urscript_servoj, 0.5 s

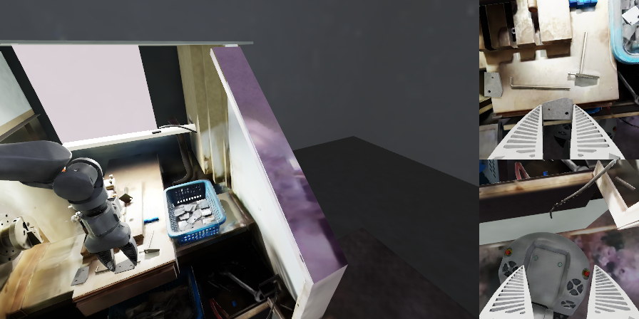R joints -87 5 -23 -119 -11 -73 -7, 200 -63 -207, 20 6 -98, 26 -97 0, 119. L joints -77 70 156 -102 -153 40 46, 419 390 59, 1 1 -100, 30 -95 -1, 52. Base. Camera 53 26 647, 87 0 -50, -1 -100 -1
servoj([-1.5222, 0.0879, -0.3956, -2.0804, -0.1874, -1.2824, -0.1155]) # right
rq_move(2) # right
servoj([-1.3472, 1.2282, 2.7278, -1.7780, -2.6789, 0.6921, 0.7962]) # left
rq_move(144) # left
set_base([0.000, 0.000, 0.0000])

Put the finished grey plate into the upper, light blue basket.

servoj([-1.3487, 1.2295, 2.7294, -1.7800, -2.6859, 0.6972, 0.7980]) # left
rq_move(172) # left
set_base([0.000, 0.000, 0.0003])
